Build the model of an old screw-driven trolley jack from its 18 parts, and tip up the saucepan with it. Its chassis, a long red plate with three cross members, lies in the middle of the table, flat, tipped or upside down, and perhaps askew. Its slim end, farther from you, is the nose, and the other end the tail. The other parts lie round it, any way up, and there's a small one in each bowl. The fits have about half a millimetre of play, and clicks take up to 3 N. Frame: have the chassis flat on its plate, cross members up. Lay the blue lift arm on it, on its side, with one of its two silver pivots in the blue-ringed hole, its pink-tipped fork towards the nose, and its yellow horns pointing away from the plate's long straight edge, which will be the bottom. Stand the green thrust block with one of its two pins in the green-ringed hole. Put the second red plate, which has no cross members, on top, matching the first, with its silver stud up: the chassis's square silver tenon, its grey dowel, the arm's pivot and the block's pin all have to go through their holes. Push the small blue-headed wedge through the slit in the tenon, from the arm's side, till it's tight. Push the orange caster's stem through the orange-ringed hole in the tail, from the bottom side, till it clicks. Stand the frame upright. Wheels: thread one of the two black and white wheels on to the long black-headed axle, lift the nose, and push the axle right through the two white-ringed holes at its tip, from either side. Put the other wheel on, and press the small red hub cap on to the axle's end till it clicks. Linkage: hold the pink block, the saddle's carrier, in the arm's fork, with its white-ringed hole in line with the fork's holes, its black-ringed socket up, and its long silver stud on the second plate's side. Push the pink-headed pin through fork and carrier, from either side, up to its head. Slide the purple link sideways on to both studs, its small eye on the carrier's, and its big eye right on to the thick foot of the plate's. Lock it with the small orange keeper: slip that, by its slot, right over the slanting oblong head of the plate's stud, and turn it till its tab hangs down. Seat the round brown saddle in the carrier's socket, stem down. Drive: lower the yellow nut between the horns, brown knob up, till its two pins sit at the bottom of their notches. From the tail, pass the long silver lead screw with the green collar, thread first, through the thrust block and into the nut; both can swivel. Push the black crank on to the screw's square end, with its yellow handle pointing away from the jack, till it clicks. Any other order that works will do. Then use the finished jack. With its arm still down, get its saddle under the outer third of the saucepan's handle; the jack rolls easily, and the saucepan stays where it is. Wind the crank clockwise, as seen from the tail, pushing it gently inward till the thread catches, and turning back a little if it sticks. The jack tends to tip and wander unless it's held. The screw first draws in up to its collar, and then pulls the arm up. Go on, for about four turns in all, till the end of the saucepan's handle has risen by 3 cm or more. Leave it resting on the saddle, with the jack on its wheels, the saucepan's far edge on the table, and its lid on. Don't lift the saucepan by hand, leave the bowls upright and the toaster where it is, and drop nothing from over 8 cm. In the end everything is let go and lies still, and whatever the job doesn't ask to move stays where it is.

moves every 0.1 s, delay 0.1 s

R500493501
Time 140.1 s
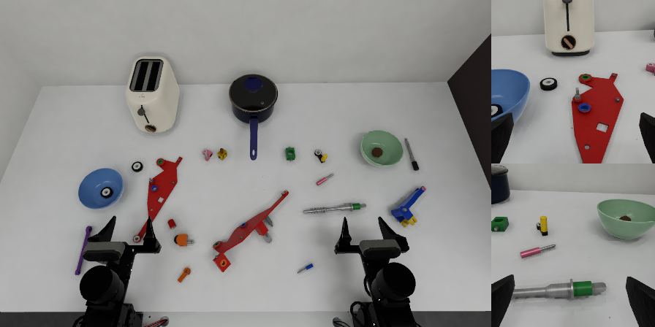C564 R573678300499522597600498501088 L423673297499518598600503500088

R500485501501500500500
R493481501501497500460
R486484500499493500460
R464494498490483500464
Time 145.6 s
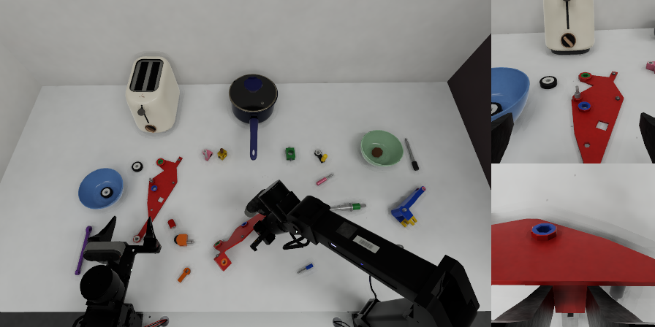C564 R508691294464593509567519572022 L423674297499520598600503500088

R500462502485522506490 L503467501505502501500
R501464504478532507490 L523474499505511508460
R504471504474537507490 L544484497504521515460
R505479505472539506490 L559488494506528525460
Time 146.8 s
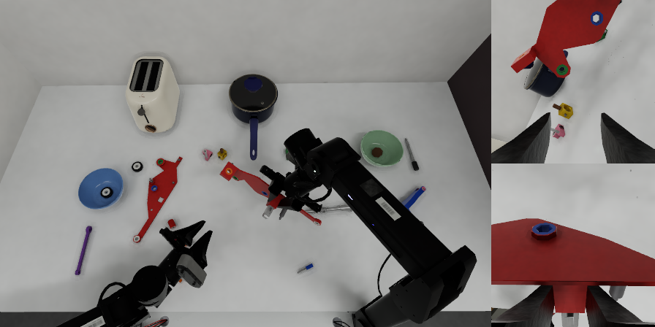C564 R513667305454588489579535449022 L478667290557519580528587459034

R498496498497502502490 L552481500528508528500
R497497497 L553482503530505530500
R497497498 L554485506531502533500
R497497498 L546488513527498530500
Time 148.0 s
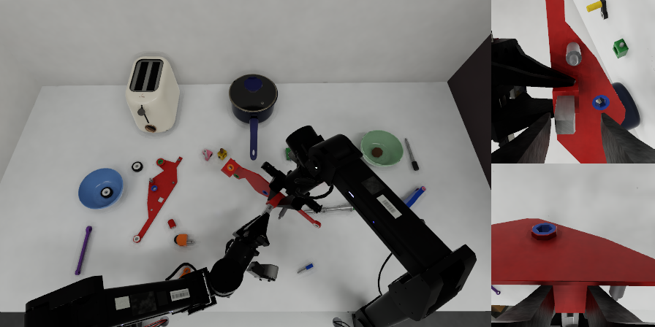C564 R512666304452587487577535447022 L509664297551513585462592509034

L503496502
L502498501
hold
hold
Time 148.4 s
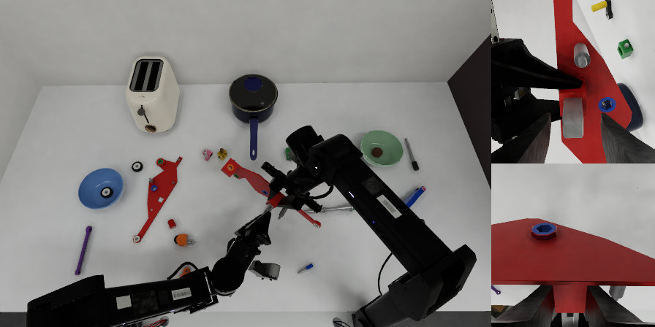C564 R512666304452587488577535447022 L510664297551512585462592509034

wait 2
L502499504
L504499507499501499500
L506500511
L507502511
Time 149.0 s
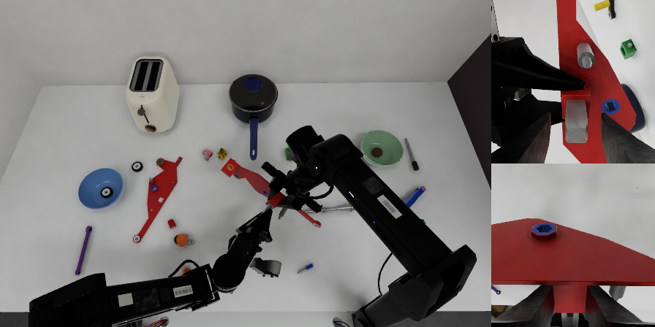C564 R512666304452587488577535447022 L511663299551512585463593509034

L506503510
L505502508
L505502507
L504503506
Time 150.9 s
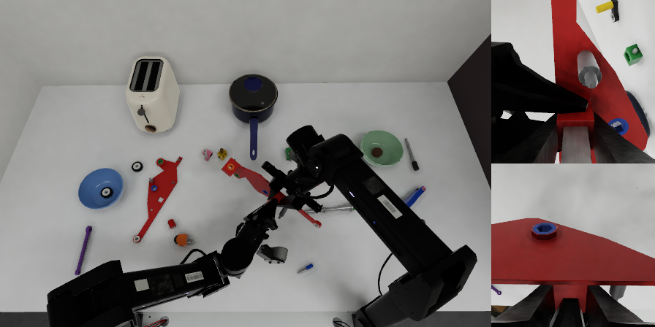C564 R512666304451586487577536446031 L515664306552513584463593509022

R502502501
R502502501
R502502501
R501502501
hold
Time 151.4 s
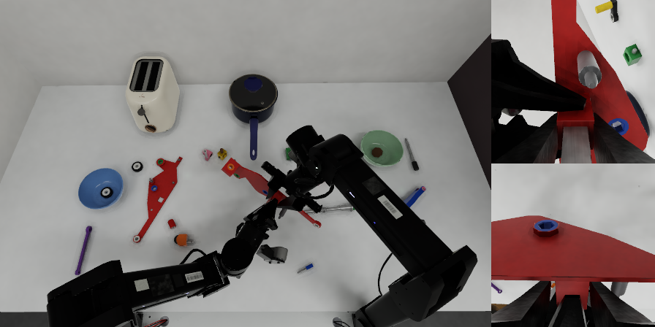C564 R512666304452587488577535447030 L515664306552513584463593509022

hold
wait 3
R504493501 L500500499
R508486502 L499500498
R517477502504496499500 L497499497499500499490
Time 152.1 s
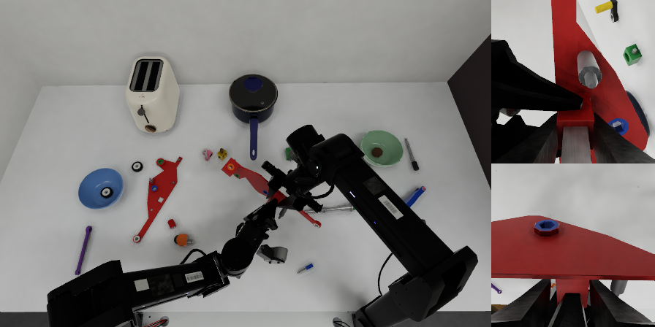C564 R513664305452587488577535447030 L515664306552513584463593509022

R524473501508493498500 L496499495
R537479497521484495500 L492496491491501496490
R547488493531476492500 L489495487483502493490
R555499492535471486500 L486496486472499488490
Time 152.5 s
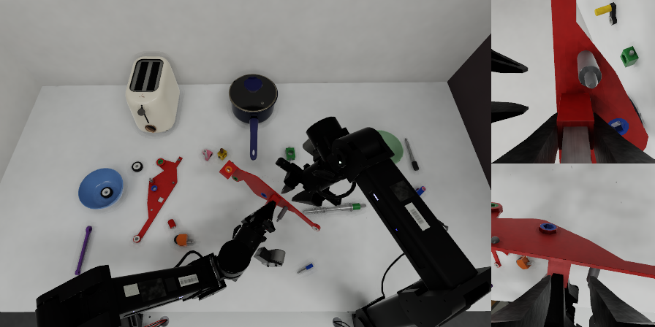C564 R526656304456590501585542469030 L512661303554517582469595501022

R557506494536469483500 L484501487463497487490
R561510493534471478500 L483504490457491485490
R564511492532474476500 L482506492455486485490
R556508494524483478500 L482510493455480486490
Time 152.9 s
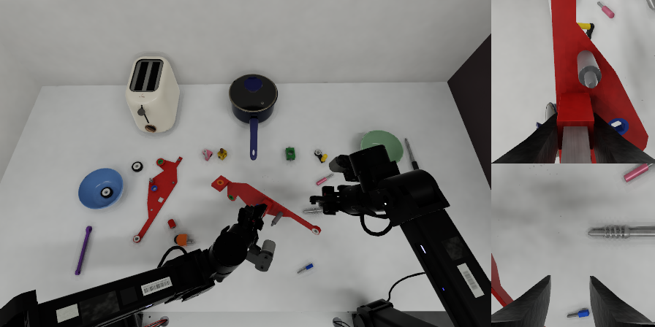C564 R551660299475593528596522515030 L507660299553544572490588453022

R547505496517489481500 L482511493455476487490
R531502499510495488500 L482512495457472489490
R521500499506498493500 L482515495458470490490
R509499501503499498500 L483518495461466492490
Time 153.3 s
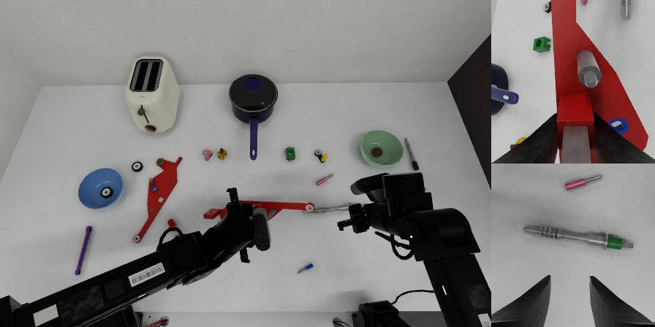C564 R565662298489591540597501524030 L502663298541572557524551418022

R502498502 L484518495463464493490
R499498502 L484519496465461495490
R498498502 L484520497466459497490
R498498502 L485523496469458500490
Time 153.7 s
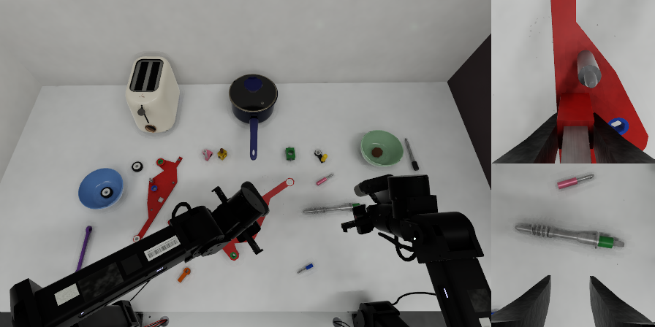C564 R566662298490591540597500525030 L498669298524590536566512426022

R498498502 L485524495470457501490
R498498501 L486526495473456503490
R499499501 L487527496474456505490
L489527495478461507490
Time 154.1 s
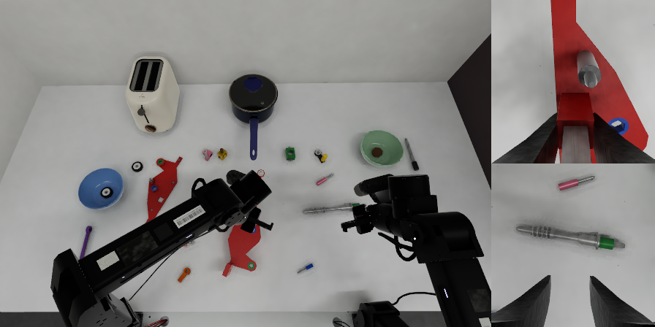C564 R566662298489591541597500525030 L494679299509599513596495471022

L491526495482466508490
L493521494489480506490
L494517495495492503490
L494509496497498502490
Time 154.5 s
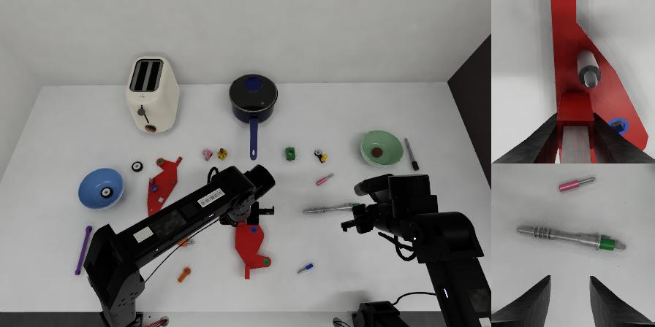C564 R566661298489591541597501525030 L493688298502600500600498500022

L495504497498499502490
L495501496498499502490
L494501496498500503490
L494501496498500503490
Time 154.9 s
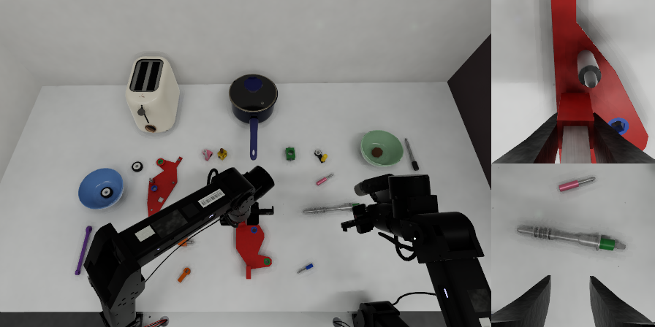C564 R566661298489591541597501525030 L493688299503600501600497501022

L494501495498500503490
L495501496
L496501498
L498501499
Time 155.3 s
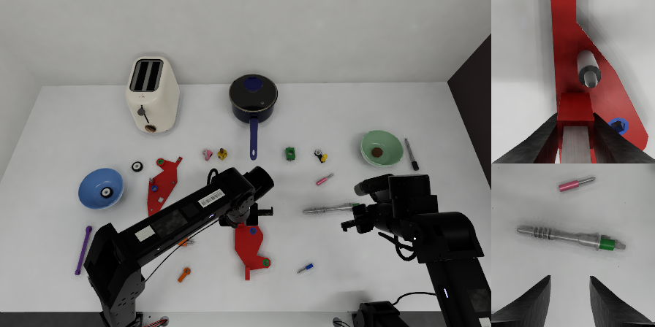C564 R566661298489591541597501525030 L493688298501600499600499501022

hold
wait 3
L500503499499501500490
L499506499
L500505499
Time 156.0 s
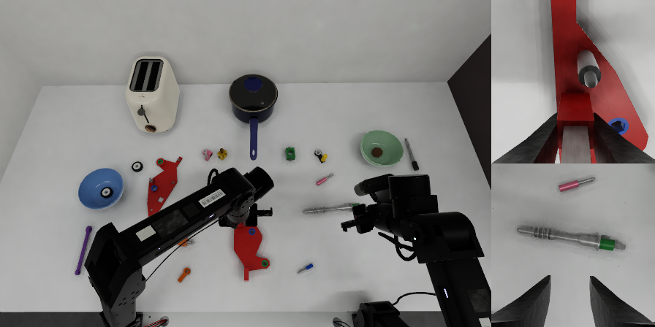C564 R566661298489591541597501525030 L492689297500600499600500501022

L501504500
L502504501
L502503501
L502501501
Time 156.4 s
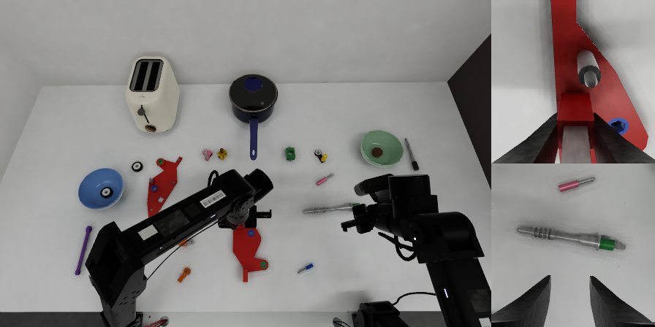C564 R566661298489591541597501525030 L492691297499600498600501500022

hold
hold
L501500500499500499514
L501500500499500499513
L501500500500500499510
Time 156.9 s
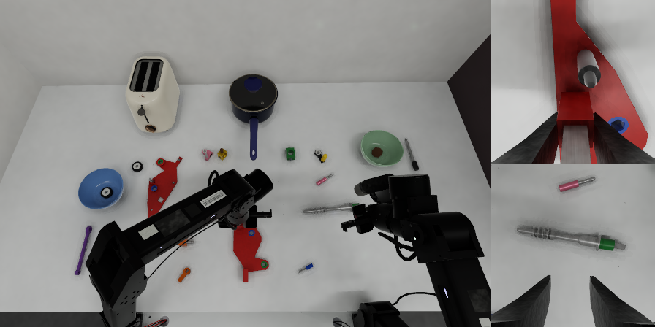C564 R566661298489591541597501525030 L492691297500600497600500500032

hold
hold
hold
hold
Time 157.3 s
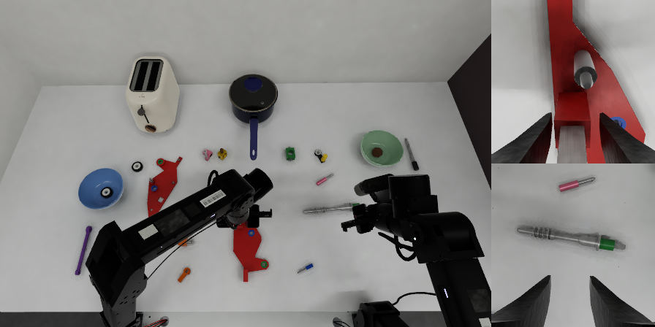C564 R566661298489590541597501525030 L492691297501600498600499500033

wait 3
R507502502499504500500 L499493501
R514504504498508500500 L499486501
R531509509494519502500 L498471499502503495500
R546512514491528505500 L496460497505505490500
R558513516488536508500 L493467491510509481500
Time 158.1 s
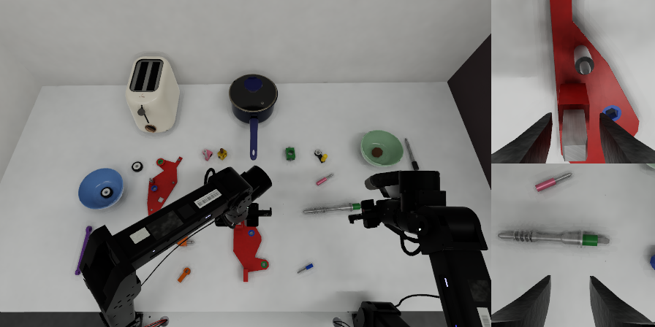C564 R574663301494592538600503508030 L492684297505600500600495498033

R562513516486539511500 L490481486513513476500
R562514515485538514500 L492490485517516473500
R560516514484537516500 L494492487521517472500
R553519512484534517500 L493494486524517474500
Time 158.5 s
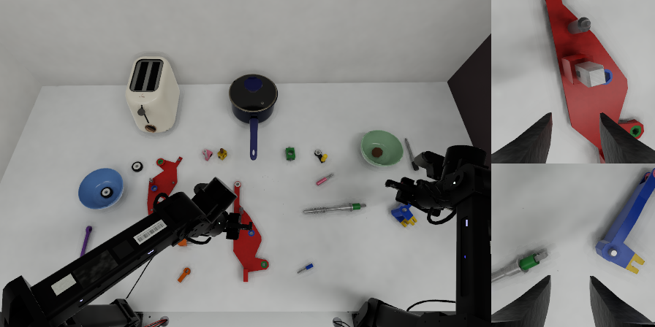C564 R602668310496597522587514453030 L485678289538591516591466477033

R548523510484533518500 L492493485526516475500
R531530506487525515500 L492492484527515478500
R516535503489517513500 L491491483527514480500
R504527501493509508500 L493489487521510485500
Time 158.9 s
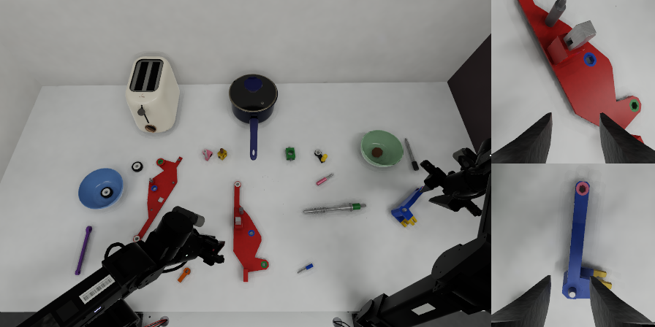C564 R617679313484598510563518425030 L479678281564570532574456450033

R498520501496503504500 L496488491515507490500
R498510498 L500490496508504494500
R498506498 L502494499504503497500
R498505498 L503495501502502498500
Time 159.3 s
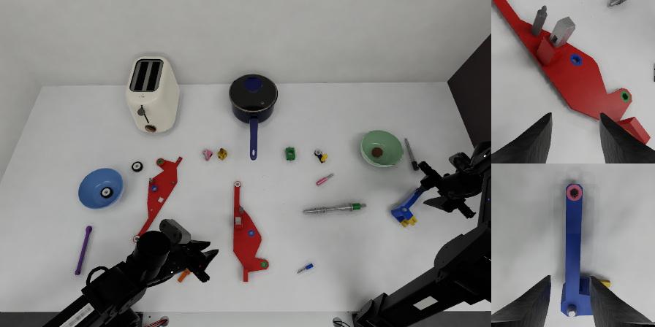C564 R617683314481598509561518423030 L477677278570562536568457441033

R498505498 L503495501502501498500
R498505497 L503495501
R498504497 L502494501
R498503498 L502496500
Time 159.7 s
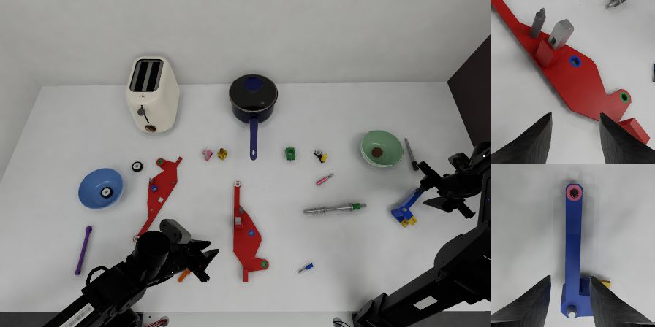C564 R617683314481598508561518423030 L477676279571560537568457440033

R499502498 L501498500
hold
hold
hold
